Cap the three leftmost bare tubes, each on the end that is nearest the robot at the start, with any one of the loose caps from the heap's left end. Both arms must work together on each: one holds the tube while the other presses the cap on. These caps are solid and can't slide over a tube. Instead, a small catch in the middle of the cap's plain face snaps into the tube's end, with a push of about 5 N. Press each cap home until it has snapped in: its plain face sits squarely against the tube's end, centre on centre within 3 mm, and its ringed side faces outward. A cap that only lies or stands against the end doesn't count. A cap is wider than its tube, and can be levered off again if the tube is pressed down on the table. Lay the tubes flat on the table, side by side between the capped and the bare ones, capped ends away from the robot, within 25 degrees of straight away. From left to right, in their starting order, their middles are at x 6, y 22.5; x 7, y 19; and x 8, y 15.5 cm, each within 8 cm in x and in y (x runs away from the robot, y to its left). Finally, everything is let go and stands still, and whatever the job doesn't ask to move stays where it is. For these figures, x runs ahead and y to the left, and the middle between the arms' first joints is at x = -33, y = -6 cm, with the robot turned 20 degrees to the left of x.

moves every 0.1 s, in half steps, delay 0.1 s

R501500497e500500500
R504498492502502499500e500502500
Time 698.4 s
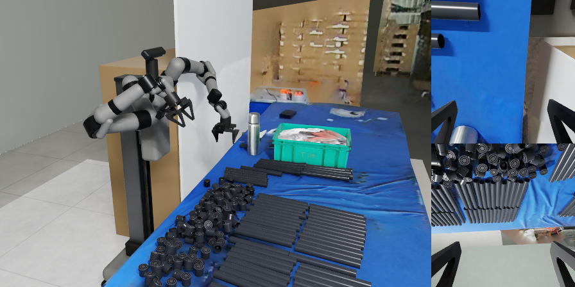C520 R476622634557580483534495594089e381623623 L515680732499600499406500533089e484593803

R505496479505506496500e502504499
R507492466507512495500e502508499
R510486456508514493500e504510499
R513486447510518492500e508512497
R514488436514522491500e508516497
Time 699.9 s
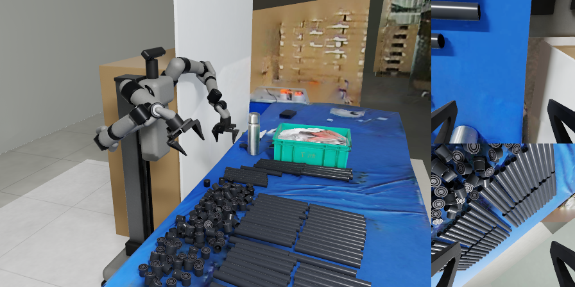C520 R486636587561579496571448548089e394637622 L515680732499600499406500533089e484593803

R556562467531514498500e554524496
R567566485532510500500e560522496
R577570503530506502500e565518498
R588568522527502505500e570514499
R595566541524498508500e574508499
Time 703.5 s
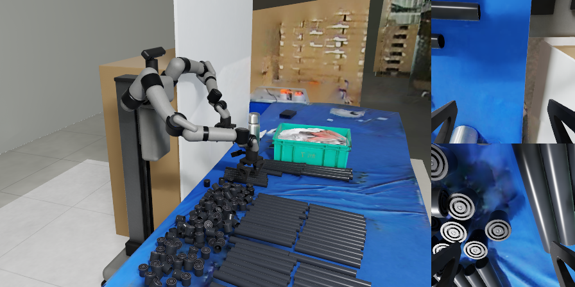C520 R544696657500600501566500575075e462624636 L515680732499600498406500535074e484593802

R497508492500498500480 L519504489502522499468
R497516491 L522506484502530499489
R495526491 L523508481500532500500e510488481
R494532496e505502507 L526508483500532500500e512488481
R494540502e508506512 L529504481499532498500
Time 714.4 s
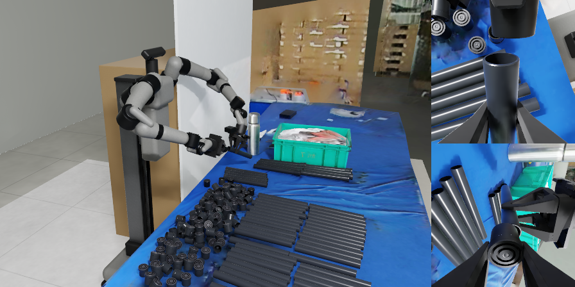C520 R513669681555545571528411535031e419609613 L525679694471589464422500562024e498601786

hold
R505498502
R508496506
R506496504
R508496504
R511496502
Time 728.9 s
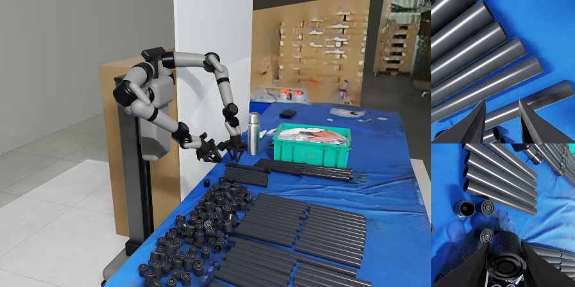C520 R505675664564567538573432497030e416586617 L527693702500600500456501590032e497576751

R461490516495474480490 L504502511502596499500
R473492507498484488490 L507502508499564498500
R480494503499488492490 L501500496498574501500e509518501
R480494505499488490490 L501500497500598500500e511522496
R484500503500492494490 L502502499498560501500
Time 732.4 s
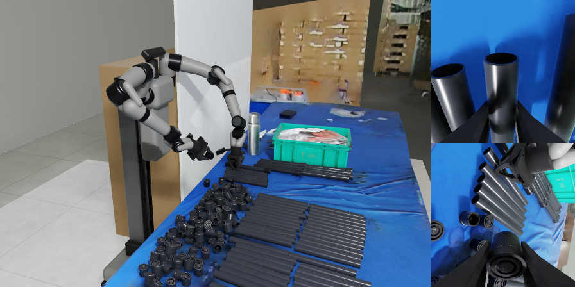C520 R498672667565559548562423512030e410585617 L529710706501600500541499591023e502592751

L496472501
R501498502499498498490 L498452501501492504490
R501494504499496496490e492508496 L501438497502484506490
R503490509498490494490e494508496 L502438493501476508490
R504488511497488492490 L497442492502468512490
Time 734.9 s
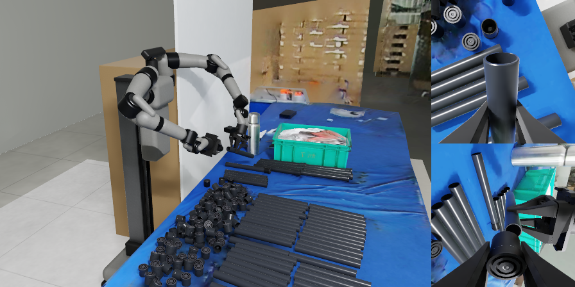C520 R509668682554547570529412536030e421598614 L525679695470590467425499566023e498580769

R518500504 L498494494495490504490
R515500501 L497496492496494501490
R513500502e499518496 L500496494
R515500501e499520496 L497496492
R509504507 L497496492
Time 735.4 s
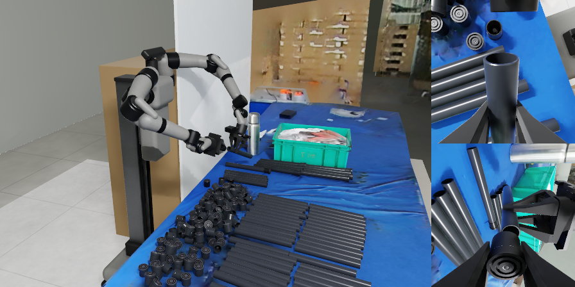C520 R513668682555546569529411536030e423601614 L525679695471589465422499563023e497580770

R506502506 L497496492
R505498502 L501496496
R504496501 L499496496
R506498498
R506498498
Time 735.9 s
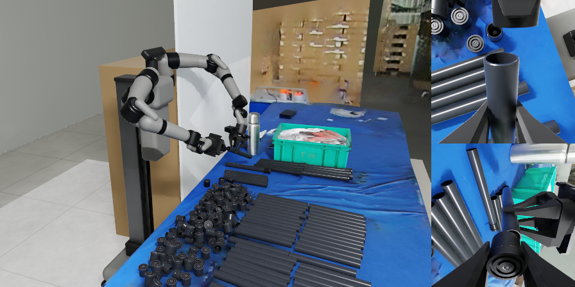C520 R512669683554547570530412536030e423603614 L524679694471589464422499563023e497580770

R504496501
hold
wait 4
R505500502
R510502503
R510502503
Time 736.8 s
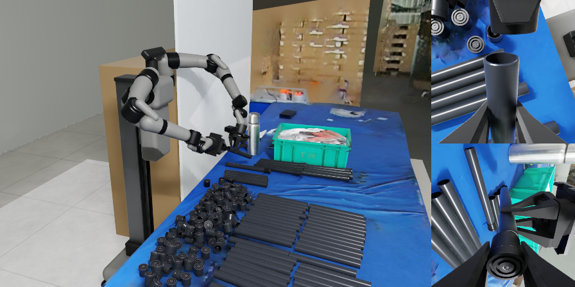C520 R514668684554546570528411536030e424603614 L525679694471589464422500563023e497580770

R508504504
R510506505
R510504503
R510504503
R510504503
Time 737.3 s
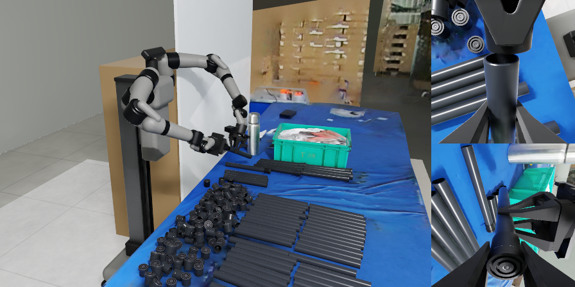C520 R516669685554546570528411537030e426605615 L525679694471589464422500563023e497580770

R507504502
R507506502e499516498
R511508500e500518500
R504508505
R501508508
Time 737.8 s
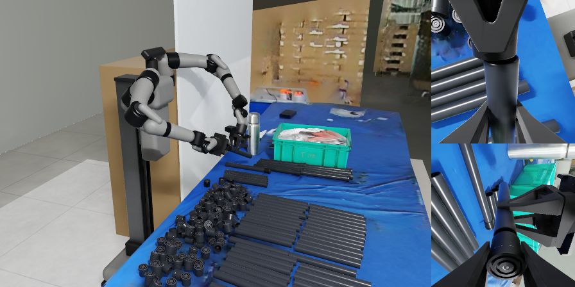C520 R518669685555546570528411536030e427607615 L525679695471589464421499562023e497580770

R504510511
R506508511 L499500496
R500510513 L495498493
R499510515 L493498492
R498512518 L492498490
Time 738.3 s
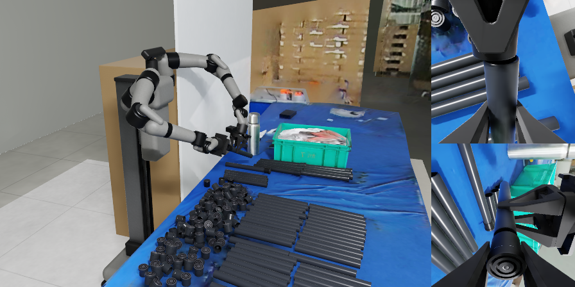C520 R520670686555546570528411537030e428608615 L526679697472589465421499561023e497580770

R498512520 L492496488
R500500500500500500490 L488494485
R500500500 L488494483497504503490
L488494483497504503490
L488494483494504502490
L488494483494504502490
R498504505 L488494483496504501490
R494504508 L488494483
R491506512 L488494485
R491508512 L490492482
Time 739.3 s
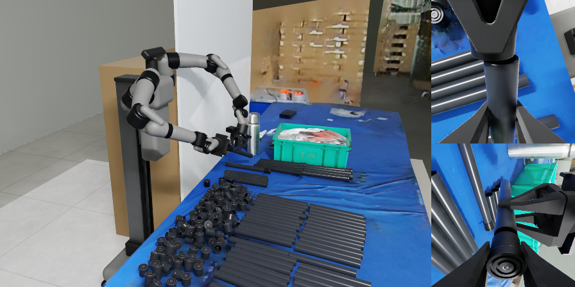C520 R520671686556546569528411537030e428609615 L527680697472590465420499561023e497580770

R488508515 L488494485
R485508518 L488494483
R481508519 L488494483
R479508520 L488492483496504501490
R481508519 L488492483496504501490
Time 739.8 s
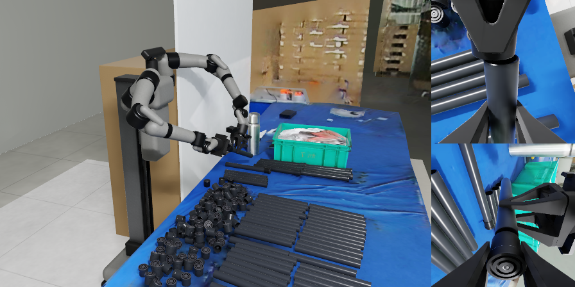C520 R520671687557546568527411538030e428609615 L527680697473590465420499560023e497580770

R484508516 L488492483496504501490
R489506510 L492492484
R491506510 L496494489
R491506512 L497494491
R491506512 L497494491
R491506512 L497494491
R491506512 L497494491
R489506510501498502525 L497496491
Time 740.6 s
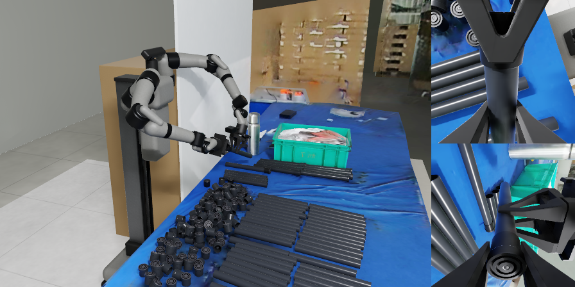C520 R519671688556546568528411537030e427609615 L526680696472589465421499561023e497579770

R488504508501498502525 L497494491
R485500501501500502518 L498498494502494499490
R489494487 L505508513508484499490
R483492476492500507500 L510510516514472497490
R477490472484500514500 L512512517518464498490
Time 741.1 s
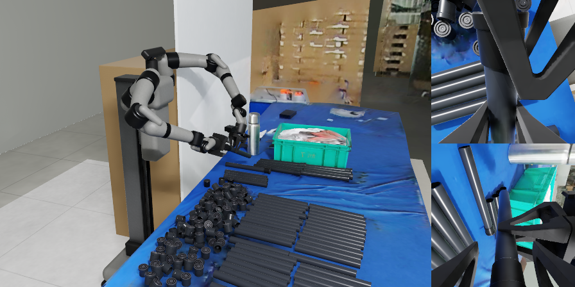C520 R516671688554549569530413539054e426606615 L525678693475590463416499554023e497579769

R475484466478498516500 L516512516518464498490
R474484462476498515500 L517512513518464498490
R470494457472498518500 L519514517519462500490
R469496460472498518500 L522512514517464500490
R470498462474498517500 L527512512516464503490
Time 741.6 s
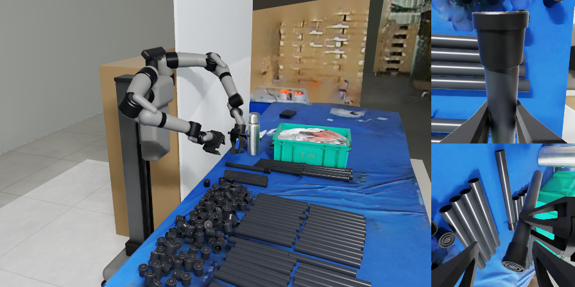C520 R509670680543570556541429557054e421596614 L528680694486595471403493524023e498578765

R468504464474498517500 L531516517516462503490
R469510466474498517500 L533522520517462505490
R469512466477498519500 L530524519515462507490
R470516468477498519500 L532524518513460506490e517536488
R472522469474498517500 L531526521513460508490e517538488
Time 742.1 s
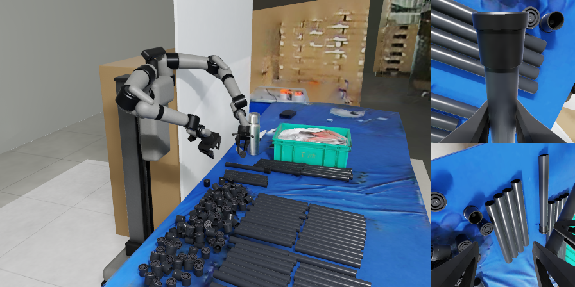C520 R501673672529587540549451572054e419590615 L536682695491597477401488491023e500582760

R476526473474498517500 L529530524514460510490
R478526474474498517500 L529532524514462510490
R481530481476498517500 L527530518510462509490
R485534480474500517500 L526530519510460509490
R487538481475500519500 L523532524510460511490
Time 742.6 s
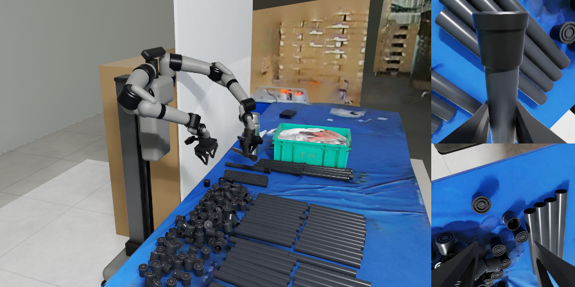C520 R494681666512597519553478582054e423591616 L543687697490598481411483457023e503590755

R490538484474498517500 L522534522508462512490
R495536491478498516500 L522536520507462513490
R496534495480498515500 L517536519507462513490
R501534496488500508500 L513536519504462511490
R498536501 L509536518503466509490
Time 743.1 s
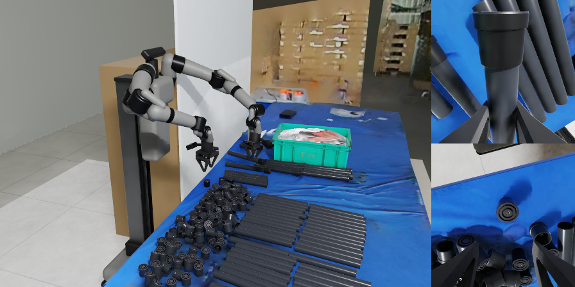C520 R493690664500600501553500585054e430595617 L549693698488597479433477430023e505598750

R495530498 L504528518505476509490
R497522499 L503526516503478508490
R500518500 L503524514502478506490
R499516498 L503524516502480506490
R499514498 L503524516502482506490
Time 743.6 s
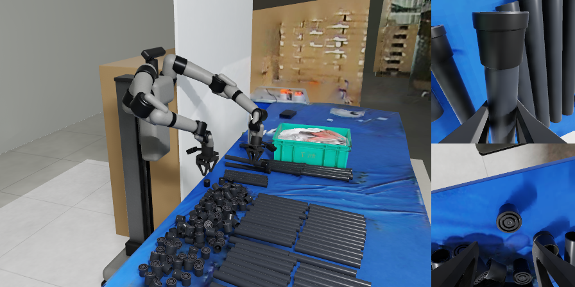C520 R493695664499600500553501585054e432598617 L550697699488597477449474418024e505603748

R499508498 L503522514501484504490
R499506498 L501520515501484502490
R499504498 L501520515501484504490
L500520519503486503490e496500489
L498518520503492503490e496496489
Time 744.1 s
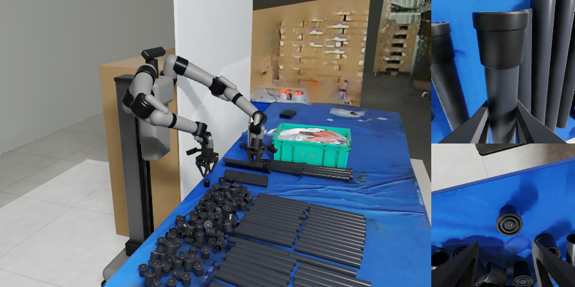C520 R493696664499600500553501585054e432599617 L551701699489596474461472412024e505605747

L500508513
L504498505
L503502514
L503504516
L503504514
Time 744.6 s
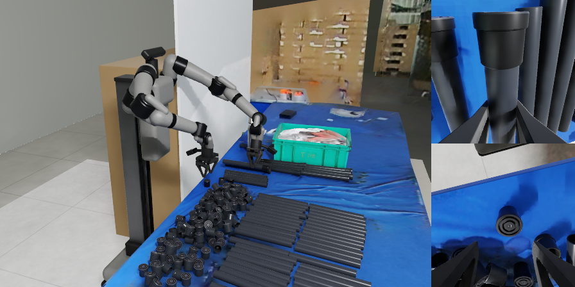C520 R493696664499600500553500585054e432599617 L550701698489596474461472412023e505605746

L502504512
L499504509
L498504505
L499502503
hold
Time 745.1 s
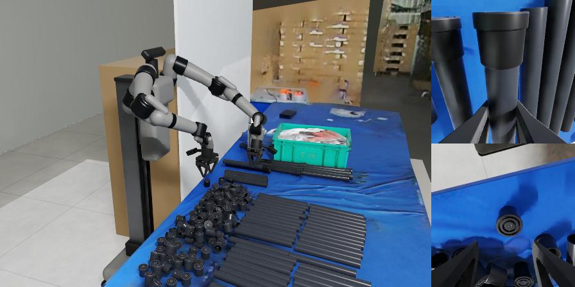C520 R493696664499600500553500585054e433600617 L551701699489596475461472412023e505606746

R498522507 L499514503
R496544514 L498526501
R493552517 L497534499
R496544514 L494536489
R501530504 L497526491
R501522504 L497520492
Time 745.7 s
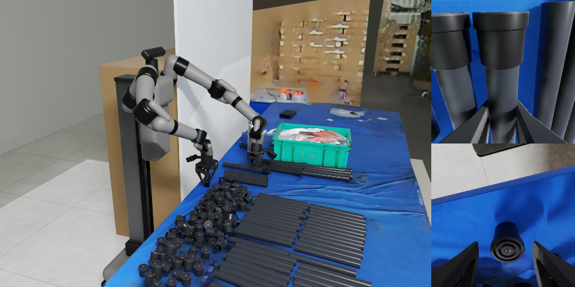C520 R492706665499600500554501584054e435605618 L550708701488596476461473412023e504609743

R501514504 L502510493e495502480
R501508504 L504506492e496498482
R501502504502500499464 L504502494499500498514
R501500504502500499464 L502502495499498498509
R501500502500500500477 L501502497499498498506
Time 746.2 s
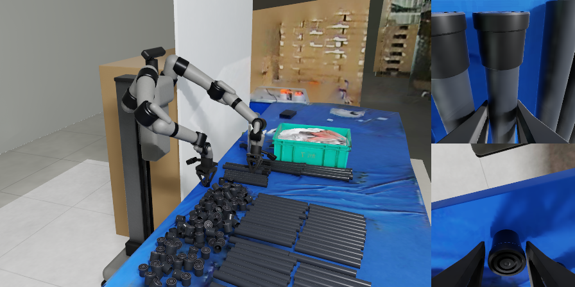C520 R492708666499600501554500584031e435607618 L551710700488596476461473412032e504610740

R500500500500500500488
R500498500500500500488
R500498500500500500488
L500496500
R501496502 L501492502
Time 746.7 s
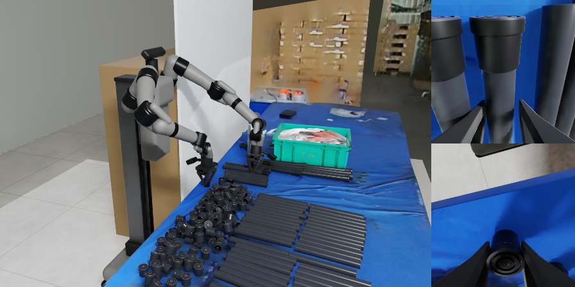C520 R492709666499600501554500584031e435607618 L550709700488596475462472412032e504609741

R501478502 L505474507
R502460499 L508458512
R504452499508500493490 L507448514504510494500
R505454496516502486490 L501452515508520493500
R504452494523504481490 L482458504510528492500
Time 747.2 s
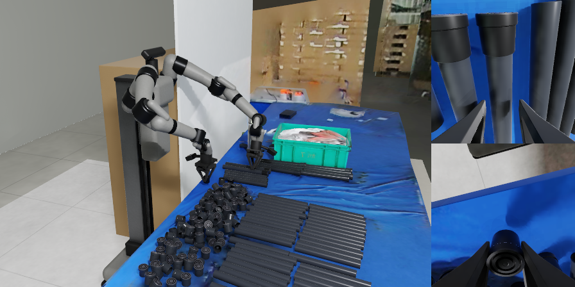C520 R491702667503600507554493584031e431602617 L550702702489597478456475414032e504603746

R509446495526504478490 L470460500509532490500
R511444494528504477490 L460468495509532490500
R509446495526502478490 L463474496511530488500e491452503
R509446497526502478490 L459482493511530488500e489456493
R510444499526502478490 L456482484509530490500
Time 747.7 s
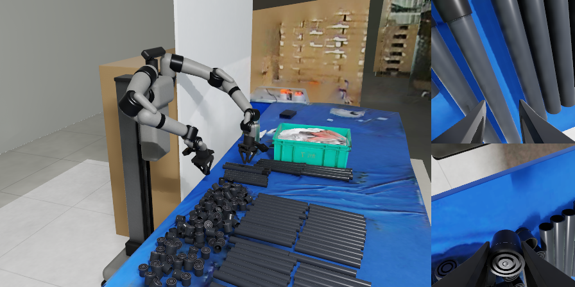C520 R493690667521592532553462576031e420595615 L540696703492599491432488428032e503594749

R509444497526504478490 L455486474509530490500
R508446499526502478490 L454492482511532488500
R510448499526502478490 L456496488511532488500
R508454499525502481490 L462496488509528490500e485468469
R503470501518500490490 L481496488504518494500e484470467
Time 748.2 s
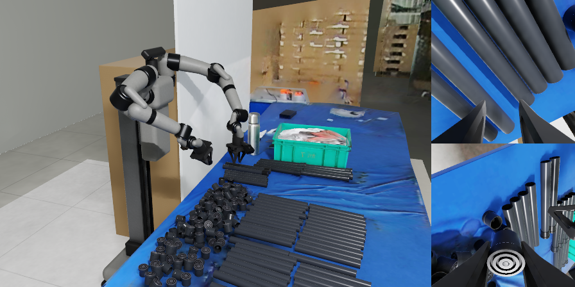C520 R495677667539577551546436562031e413590615 L528695699499600500415499447032e501587746

R505476502512500492490 L492492488499556498500
R509474501513502489490 L498492488497594499500
R506482498508502493490 L498494501502564499500
R501494497 L497496497502568499500
R502496499 L499498496500600500500
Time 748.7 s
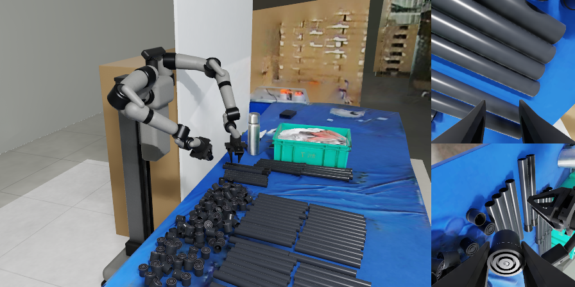C520 R496674667543570557543429556031e411589615 L528695697501600500400501502032e498580742

R502496499 L496496501503614501500e491474516
R502496499 L500492500502612499500e496484525
R503496501 L500494500500610500500
R501496502 L501498510502610499500
L506496506502610499500e505506515
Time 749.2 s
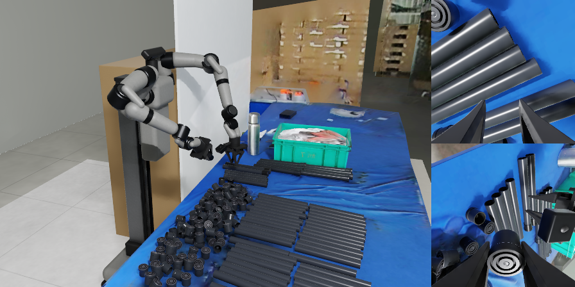C520 R496674667543570556542429556031e411589615 L526695697499600499452500588032e496576743

L510494503501612497500e512516515
L503500503500610500500
L505504509502608499500
L504508499502564499500
L497514492500518500500e513522512
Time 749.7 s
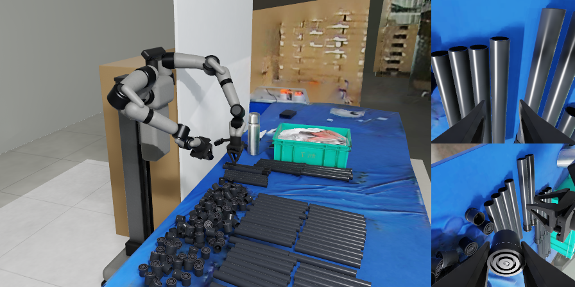C520 R496673667543570557542429556031e411589615 L527694697500600501539499592032e497579743

L499516498e515522524
L501514508
L503514509
L504514505
L504514505
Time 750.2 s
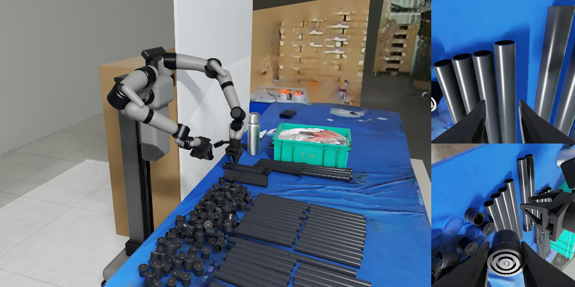C520 R496673667543570557542429556031e411589615 L526697696499600499540501592032e499583745

L508508504e505510509
L509502501e505508509
L506500500
L504500505
hold
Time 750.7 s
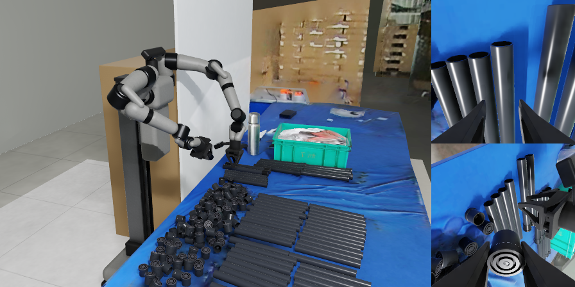C520 R496673667543570557542429556031e411589615 L527699697500600500540500592032e500584745

hold
hold
hold
hold
L501520504
L503538508500504500500
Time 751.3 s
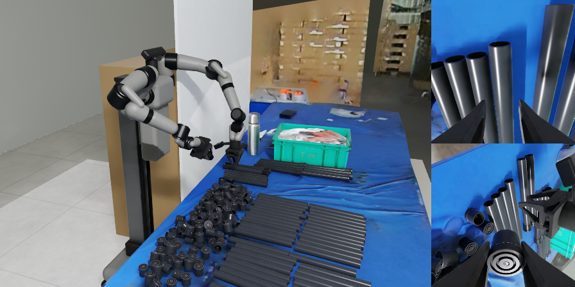C520 R496673667543570557542429556031e411589615 L527699697501600500540499591032e500585745

L498544507
L499536503
L499524504
L503518509
L506516511e505516513
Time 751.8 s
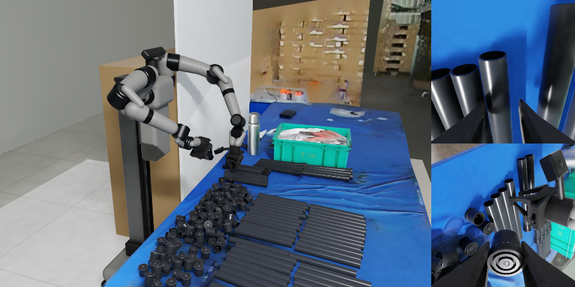C520 R496673667543570557542429556031e411589615 L527707698500600500542500591032e501591745

L508518510e507518513
L503518509
L503516508
L504510505
L503506503
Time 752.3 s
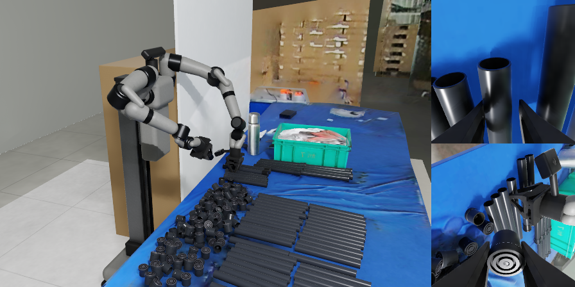C520 R496673667543570557542429556031e411589615 L527710700500600500542500591032e502593746

L503504501500498500477
L504502501500498500477
L505502502500498500487
L505502502500498500487
L503502501500498500487
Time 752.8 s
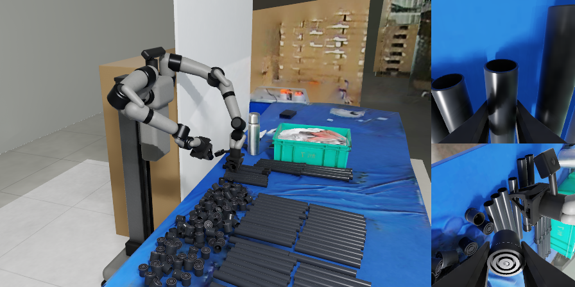C520 R496673667543570557542429556030e411589615 L528711700500600500542500591024e502593746

L501486502
L500470500
R501498502502500499490 L499450498501494502490
R501494504 L503438501503486503490
R503490508505500496490 L502438499503476508490
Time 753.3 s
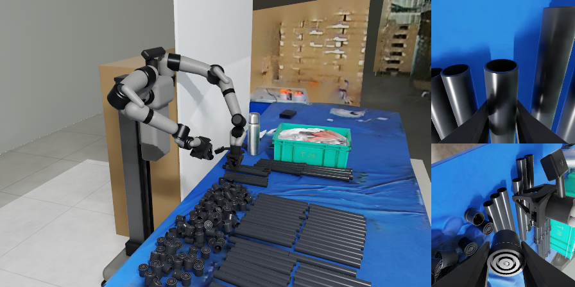C520 R496673667543570557542428556030e411589615 L527704700498600501536499593024e501589748

R504486511509500495490 L501440496502468512490
R506486511509502495490 L497448497503466514490
R504488511509502495490 L497452497502466512490
R505488515509502495490 L495456493502466512490
R507490513507502495490 L497458492500464513490
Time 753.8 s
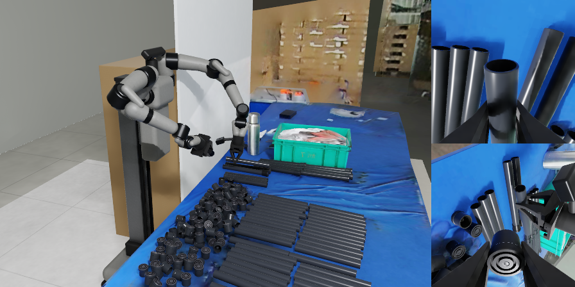C520 R497669671547563562538423551030e411589615 L527692700486599502506499600024e500583752

R509492514507502495490 L499460492498464513490e497488529
R511492513509502495490 L497464492498464513490
R512492515509502497490 L495470493498464513490
R514494516509502495490 L492474494498466513490
R516496516509502495490 L496472489496466512490
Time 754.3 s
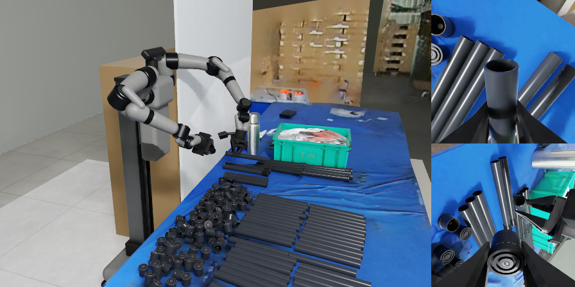C520 R499667673550558565535418546030e412591615 L526685698475597494473499596024e500581757

R514498514509502495490 L498472488495466510490
R515500512509502495490 L497478492495464510490
R517502511509502495490 L495480491493464511490
R519506510509502495490 L497482491491466512490
R518508509507502495490 L500482487489466510490
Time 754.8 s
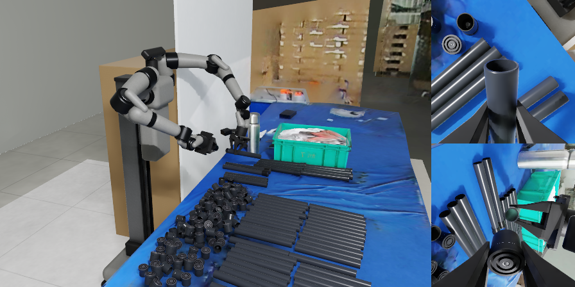C520 R503666678553550569531413539030e415594614 L525681696469593481444498583024e498579763

R521510512 L500486489490464508490
R526510514 L497492492490468508490
R524508513e511530496 L496494495493480505490e499506526
R519510510e508530497 L499494496495484504490e499506522
R510514511 L499496496495488504490
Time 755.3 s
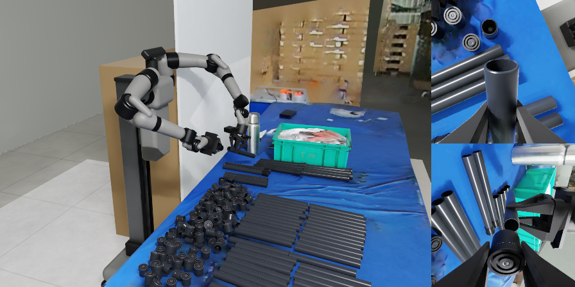C520 R509667679554548569529412538030e418599613 L525679695470590468426499568024e498579768

R508514512 L499496496494488502490
R512508509 L498496494496490501490
R510506503 L496496495496494501490
R510508499 L499496496
R511510500 L497496497
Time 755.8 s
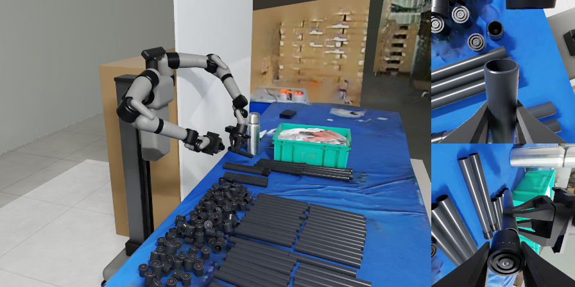C520 R510668683553547570529412537030e420602613 L526679695471589465422499562024e497580769

R512508504 L496496495
R510508503 L495496493
R506506498 L499496496
R505508496
R502508495
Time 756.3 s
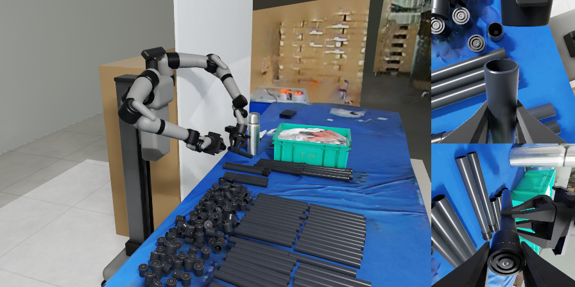C520 R511668684553547570529412537030e421603614 L525679695471589464422500562024e497580770

R502508495
R503506497
R503504497
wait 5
R503502503
R508502506
